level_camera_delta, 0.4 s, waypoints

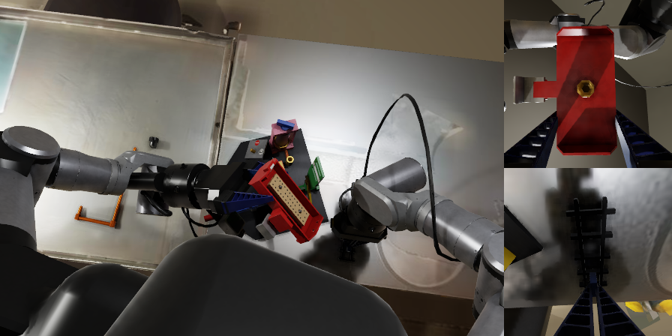R 241 949 46, -3 97 -26, 99 0 -15, 8. L 41 631 127, 88 -46 -14, 42 59 70, 70. Camera 973, 0 97 25, 100 0 0

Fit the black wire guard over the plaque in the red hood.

R507438513502507520492 L499492496545490503460
